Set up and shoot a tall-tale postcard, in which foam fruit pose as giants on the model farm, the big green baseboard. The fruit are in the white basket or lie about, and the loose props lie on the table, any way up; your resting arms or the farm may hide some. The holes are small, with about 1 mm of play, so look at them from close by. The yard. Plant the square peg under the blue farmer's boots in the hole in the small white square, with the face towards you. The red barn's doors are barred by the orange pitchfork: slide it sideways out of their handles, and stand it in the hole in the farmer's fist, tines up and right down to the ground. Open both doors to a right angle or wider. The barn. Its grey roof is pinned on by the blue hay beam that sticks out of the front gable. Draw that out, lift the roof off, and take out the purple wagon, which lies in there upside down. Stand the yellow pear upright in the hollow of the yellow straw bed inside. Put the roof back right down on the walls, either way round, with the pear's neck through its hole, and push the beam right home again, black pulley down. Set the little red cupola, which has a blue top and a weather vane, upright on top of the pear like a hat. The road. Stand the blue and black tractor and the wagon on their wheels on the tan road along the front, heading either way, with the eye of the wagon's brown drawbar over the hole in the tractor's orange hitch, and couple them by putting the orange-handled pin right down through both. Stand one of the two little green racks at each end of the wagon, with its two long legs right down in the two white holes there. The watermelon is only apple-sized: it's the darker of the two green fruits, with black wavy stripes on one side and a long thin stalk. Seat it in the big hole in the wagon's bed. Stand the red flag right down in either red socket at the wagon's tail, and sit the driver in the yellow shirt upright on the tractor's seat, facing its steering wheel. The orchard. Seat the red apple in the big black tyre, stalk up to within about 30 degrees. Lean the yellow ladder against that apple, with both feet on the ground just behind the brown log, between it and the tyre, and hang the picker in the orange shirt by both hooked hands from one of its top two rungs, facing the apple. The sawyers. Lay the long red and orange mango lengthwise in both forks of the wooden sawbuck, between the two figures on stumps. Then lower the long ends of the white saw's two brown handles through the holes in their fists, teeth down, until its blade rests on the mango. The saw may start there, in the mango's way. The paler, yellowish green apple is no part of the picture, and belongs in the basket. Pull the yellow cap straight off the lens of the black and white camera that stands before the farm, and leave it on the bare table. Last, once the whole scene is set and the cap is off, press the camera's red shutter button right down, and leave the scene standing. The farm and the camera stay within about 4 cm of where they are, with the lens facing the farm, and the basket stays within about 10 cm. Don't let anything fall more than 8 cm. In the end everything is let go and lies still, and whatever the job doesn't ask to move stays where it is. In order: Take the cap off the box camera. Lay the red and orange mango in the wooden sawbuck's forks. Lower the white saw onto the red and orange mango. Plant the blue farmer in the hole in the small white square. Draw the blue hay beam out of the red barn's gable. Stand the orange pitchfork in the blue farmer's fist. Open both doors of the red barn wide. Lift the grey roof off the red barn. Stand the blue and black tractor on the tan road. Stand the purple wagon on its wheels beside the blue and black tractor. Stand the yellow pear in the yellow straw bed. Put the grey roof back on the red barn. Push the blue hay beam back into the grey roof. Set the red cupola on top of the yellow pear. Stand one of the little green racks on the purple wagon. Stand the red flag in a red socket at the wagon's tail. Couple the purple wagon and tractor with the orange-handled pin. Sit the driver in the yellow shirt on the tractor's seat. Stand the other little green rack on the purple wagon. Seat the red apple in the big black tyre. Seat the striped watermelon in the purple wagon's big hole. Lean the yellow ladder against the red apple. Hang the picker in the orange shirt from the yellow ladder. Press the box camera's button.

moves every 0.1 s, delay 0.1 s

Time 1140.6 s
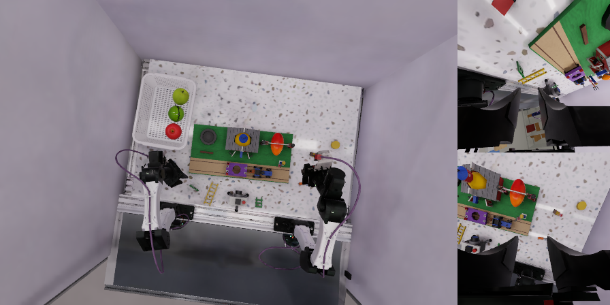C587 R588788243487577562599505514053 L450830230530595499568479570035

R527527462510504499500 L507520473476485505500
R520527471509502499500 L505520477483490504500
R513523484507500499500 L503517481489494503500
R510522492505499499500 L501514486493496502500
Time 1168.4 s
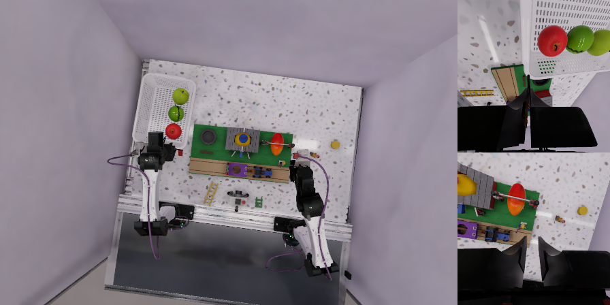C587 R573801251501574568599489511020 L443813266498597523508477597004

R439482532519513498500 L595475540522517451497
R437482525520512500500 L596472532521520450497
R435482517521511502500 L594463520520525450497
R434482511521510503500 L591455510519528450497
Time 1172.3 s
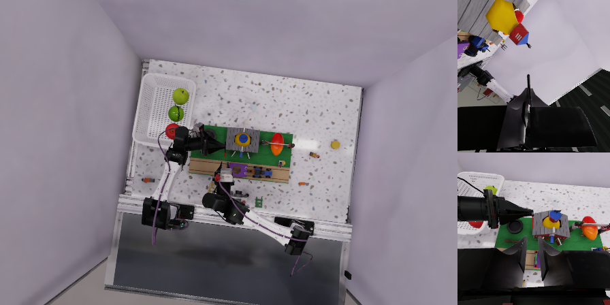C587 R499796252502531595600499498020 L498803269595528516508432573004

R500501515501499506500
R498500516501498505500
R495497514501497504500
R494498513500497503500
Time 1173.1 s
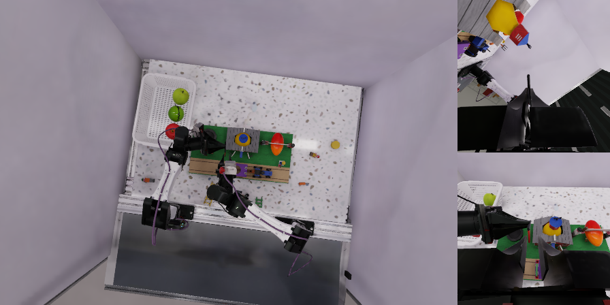C587 R501797260502529596600504496020 L498803269595528516508432573004

R492505509499497500500
R493506510499497500500
R493506508499497500500
R493504506499497500500
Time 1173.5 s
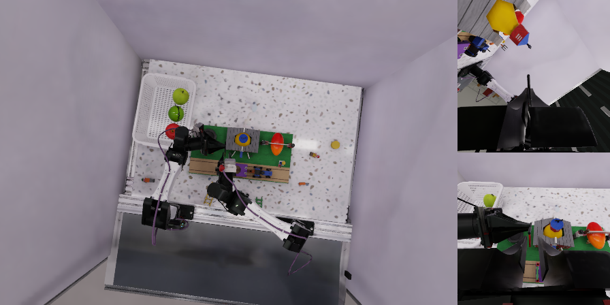C587 R501798262502529596600504497020 L498803269595528516508432573004

R493502503499497500500
R493503502499497500500
R493503502498497500500
R493503502498497500500
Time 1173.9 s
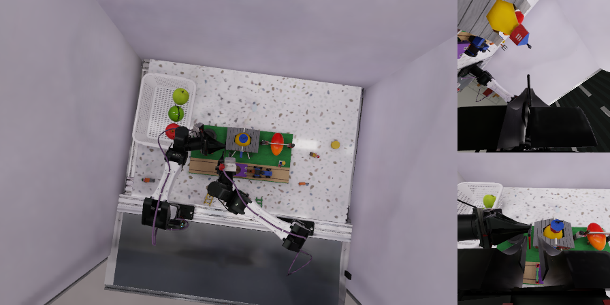C587 R501798262502529596600504497020 L498803269595528516508432573004

R494502502
R496499502
R498496501
R500494501
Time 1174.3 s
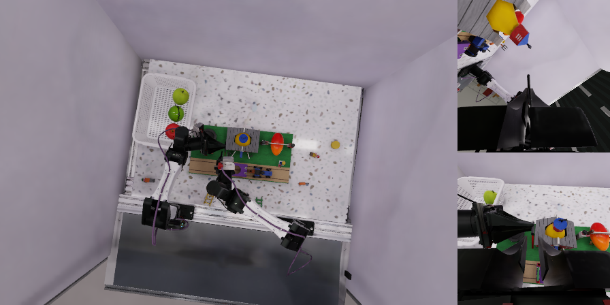C587 R499800263499531595600504499020 L498803269595528516508432573004

R501496500
R501497500
R502498500
hold
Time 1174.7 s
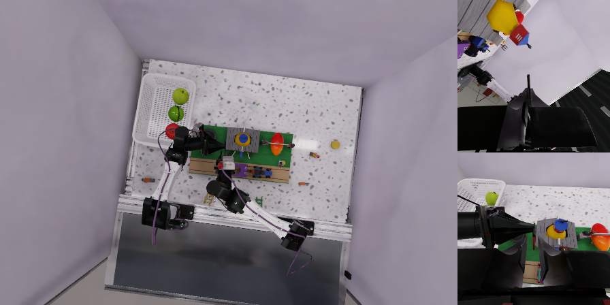C587 R499799263499530595600505500020 L498803269595528516508432573004

hold
hold
hold
hold
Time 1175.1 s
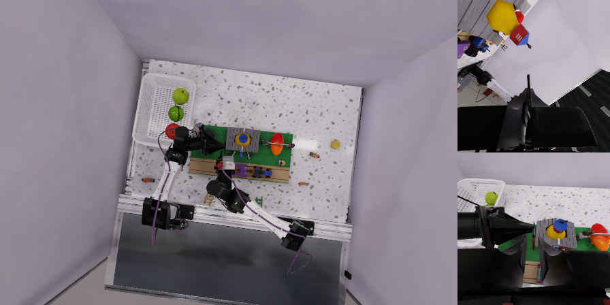C587 R499799263499531595600504499020 L498803269595528516508432573004

R502499500
R502499500
R502499500
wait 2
R501500500500500501481
R501500500500500501481
R501500500500500501489
hold
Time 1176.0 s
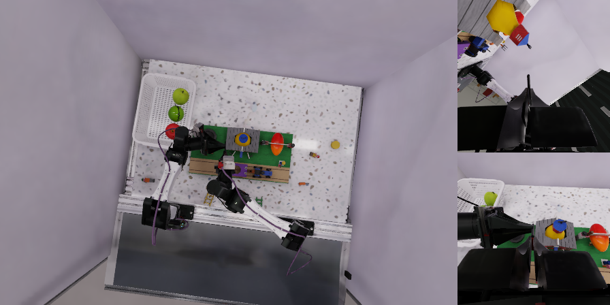C587 R500799263500531595600504499002 L498803269595528516508432573004

hold
hold
hold
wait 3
L500499499500500500522
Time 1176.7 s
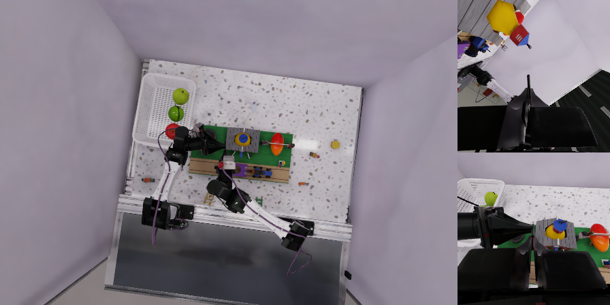C587 R500799263499531595600504500002 L498803269595528516508432573004

L500499499500500500522
L500499499500500500520
hold
hold
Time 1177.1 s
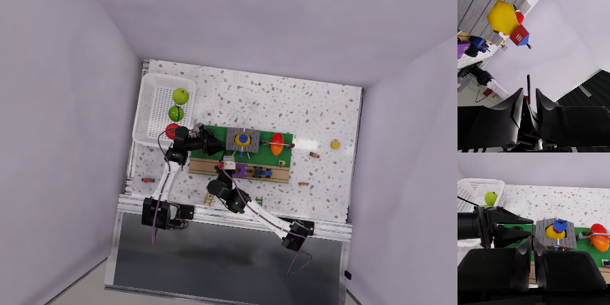C587 R500799263499531595600504500002 L498803269595528516508432573025

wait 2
L491495499
L483491499501500500500
L482490500
L480487498
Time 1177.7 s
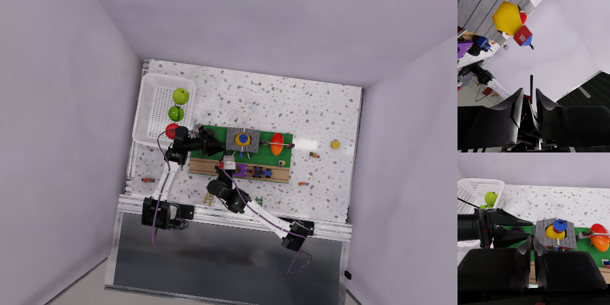C587 R500799263499531595600504500002 L497804268594530516508434575025

L482484497504501499500
L484483495504502498500
L486484497504501498500
L487484499504501499500
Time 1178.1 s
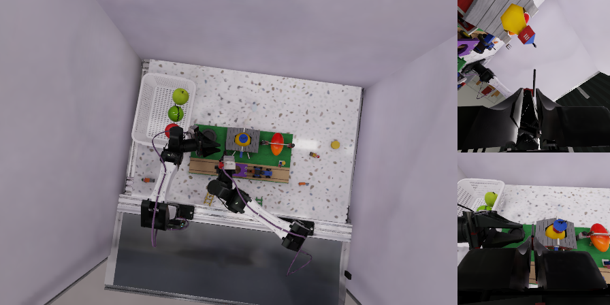C587 R500799263499531595600505500002 L492804267594530515509435575025

L488485500504500499500
L488484499503501499500
L490484500503500498500
L491483501504501498500
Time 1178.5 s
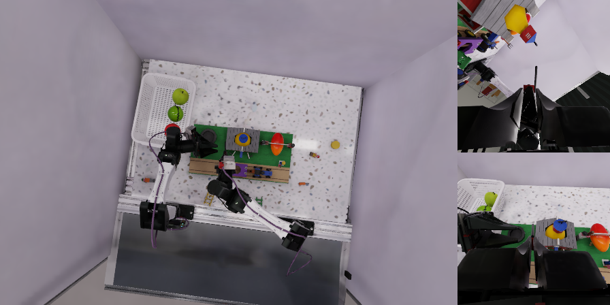C587 R500799263499531595600505500002 L489804266594531515509435576025

L491482501504501498500
L493482501504501498500
L494483502504500498500
L496483502505501498500
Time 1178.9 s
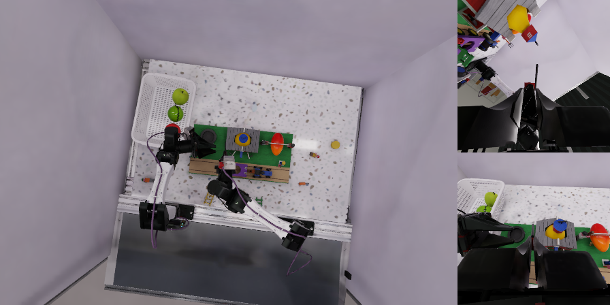C587 R500799263499531595600505500002 L488804266594531515509436576025

L497482502505501498500
L497482502505501498500
L497481503506501497500
L497483503506500498500
